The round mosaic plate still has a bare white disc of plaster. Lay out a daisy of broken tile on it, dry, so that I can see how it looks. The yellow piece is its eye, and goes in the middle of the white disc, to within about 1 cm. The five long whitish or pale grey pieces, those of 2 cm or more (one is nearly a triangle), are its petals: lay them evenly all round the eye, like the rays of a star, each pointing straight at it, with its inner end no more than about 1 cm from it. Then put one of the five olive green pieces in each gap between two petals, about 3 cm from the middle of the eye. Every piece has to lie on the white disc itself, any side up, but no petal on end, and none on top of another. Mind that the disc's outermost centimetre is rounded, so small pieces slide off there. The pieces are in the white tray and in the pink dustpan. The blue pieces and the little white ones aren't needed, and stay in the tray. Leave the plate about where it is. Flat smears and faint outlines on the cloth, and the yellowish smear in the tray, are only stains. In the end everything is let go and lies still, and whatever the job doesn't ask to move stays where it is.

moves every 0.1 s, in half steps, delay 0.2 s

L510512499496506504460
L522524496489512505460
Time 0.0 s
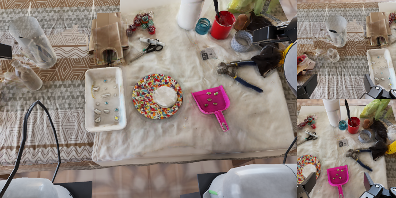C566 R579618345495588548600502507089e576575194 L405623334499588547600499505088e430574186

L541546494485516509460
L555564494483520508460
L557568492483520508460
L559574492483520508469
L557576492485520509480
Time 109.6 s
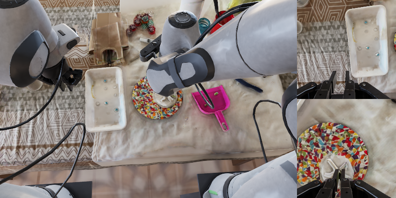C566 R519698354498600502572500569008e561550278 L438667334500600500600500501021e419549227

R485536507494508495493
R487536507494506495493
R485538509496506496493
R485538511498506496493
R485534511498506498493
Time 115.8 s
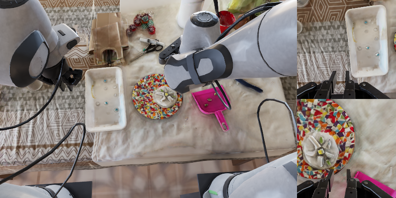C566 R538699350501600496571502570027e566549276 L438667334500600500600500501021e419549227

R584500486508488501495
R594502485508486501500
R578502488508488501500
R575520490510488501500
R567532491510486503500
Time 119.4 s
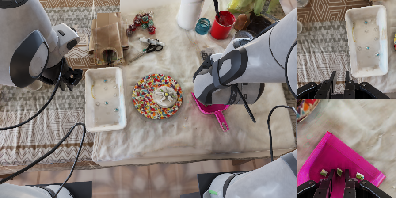C566 R567715345501600500560500580022e568552285 L438667334500600500600500501021e419549227

hold
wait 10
R500500496
R500500496498500500478
R500500496498500500478
R500500496498500500482
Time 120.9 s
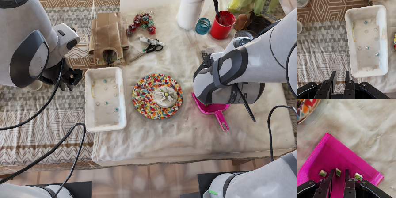C566 R567714346500600501560499580018e568552285 L438667334500600500600500501021e419549227

R500500496498500500492
R500500498500500500492
R500500498500500500492
hold
hold
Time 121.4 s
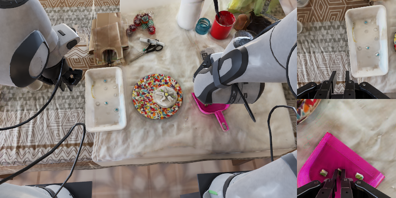C566 R567714346500600500560500580009e568552285 L438667334500600500600500501021e419549227

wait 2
R501486494498502502492
R499474488
R499466490
R501462494
R499448494
R496436496500508502492
R473432493502524500492
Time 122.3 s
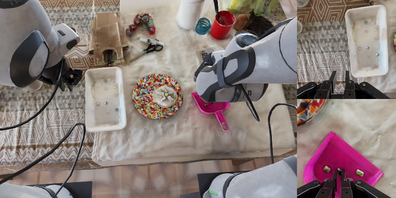C566 R567710345500600498559501581009e570550280 L438667334500600500600500501021e419549227

R450432493502540500492
R425452488502550500492
R407472486502554500492
R419490486500542498492
R413500485500544498492
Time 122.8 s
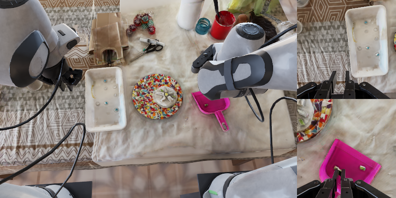C566 R561700344499600499571502570009e573547268 L438667334500600500600500501021e419549227

R409504487498548500492
R420506492500542500492
R412506493500544500492
R404506496500548500492
R414506499500542502492
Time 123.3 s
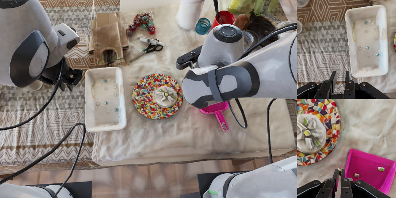C566 R547698341500600500586500551009e571547266 L438667334500600500600500501021e419549227

R403508500498544502492
R403510502498546502492
R411514503496542502492
R415518501496546502492
R424520500496548502492
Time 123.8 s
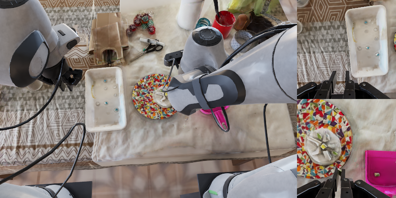C566 R534697340500600502596499528009e568547266 L438667334500600500600500501021e419549227

R438520500496542502492
R452524501496532502492
R462526502496524502492
R469534505496516502492
R471538505498512502492
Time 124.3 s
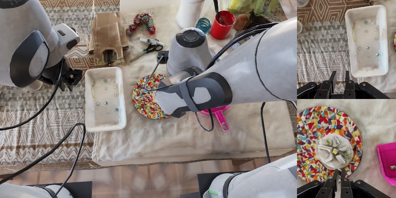C566 R526698339500600501600499507009e565548268 L438667334500600500600500501021e419549227

R471538505498508502492
R471538507500506502492
R471538509500506502492
R471534509500506502492
R473530509
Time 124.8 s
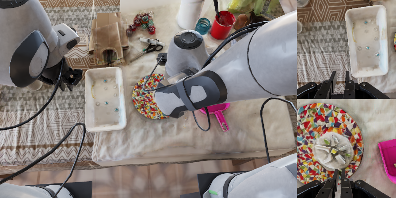C566 R525701339501600500600499503009e564548271 L438667334500600500600500501021e419549227

R473524511
R473520511
R473518511502504502492
R473518509502504502492
R477516508
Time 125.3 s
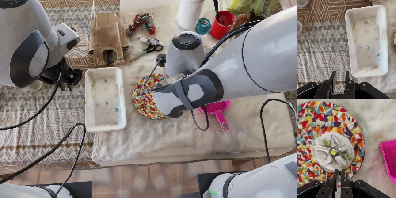C566 R525703339501600499600499503009e563549274 L438667334500600500600500501021e419549227

R485518505
R494518503
R500512502
R502506502
hold
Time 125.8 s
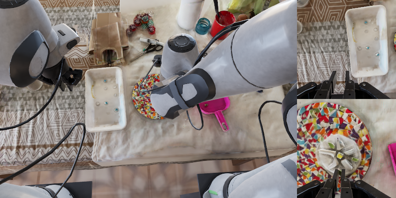C566 R522706340500600499600500501009e560550277 L438667334500600500600500501021e419549227

R502496502
R504494500
R504494500
R504494498
R504494498
R504494498
R504494498
R504494498
R504494498
R504496498
R504496496
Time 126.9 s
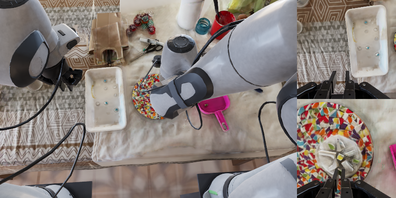C566 R521707340500600499600500501009e560551279 L438667334500600500600500501021e419549227

R505498494
R505500494
R503500494
hold
hold
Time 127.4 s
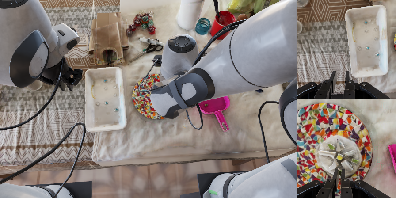C566 R522706340500600500600500501009e560551278 L438667334500600500600500501021e419549227

hold
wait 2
R500500500500500500514
R500500502500500500513
R500500502500500500512
hold
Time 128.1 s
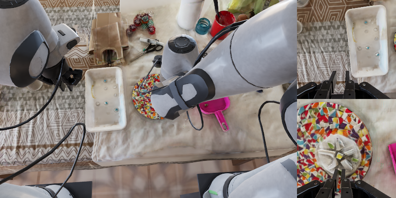C566 R522706340500600500600500501014e560550278 L438667334500600500600500501021e419549227

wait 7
R505488494
R507474489
R507466489
R507462487
R519464490496510500500
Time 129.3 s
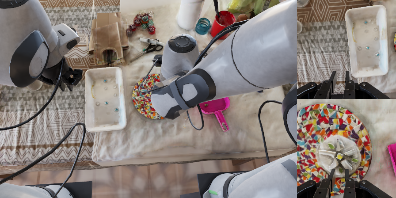C566 R522705340500600500600500501022e561550277 L438667334500600500600500501021e419549227

R531468493496522500500
R556478500496538500500
R576488506498550500500
R592494509498556500500
R597498510498558500500
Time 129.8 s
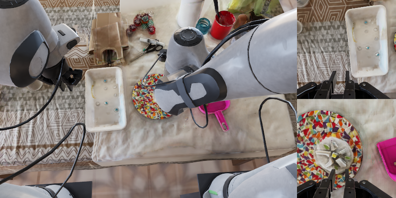C566 R528699342501600501599500489022e565548271 L438667334500600500600500501021e419549227

R599498512498560500500
R597498514498560500500
R597500516498558500500
R595500516500558500500
R597500516500558500500
